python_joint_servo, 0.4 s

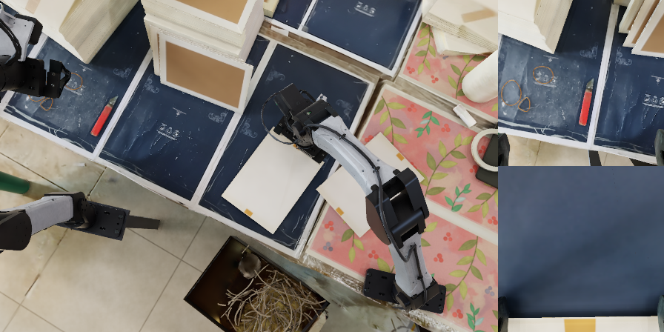R joints 47 134 107 -62 3 71, 318 -88 13, 5 -2 -100, -41 -91 0, 98. L joints 14 76 98 -85 6 12, 269 462 312, 46 0 -89, -1 -100 0, 98. Camera 50 -6 1062, 16 4 -99, 22 -97 0
right.servo_j([0.821, 2.347, 1.873, -1.074, 0.056, 1.237])
right.gripper.move(0.098)
left.servo_j([0.237, 1.334, 1.708, -1.480, 0.108, 0.217])
left.gripper.move(0.098)

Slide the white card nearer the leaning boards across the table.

right.servo_j([0.908, 2.250, 1.686, -1.010, 0.003, 1.511])
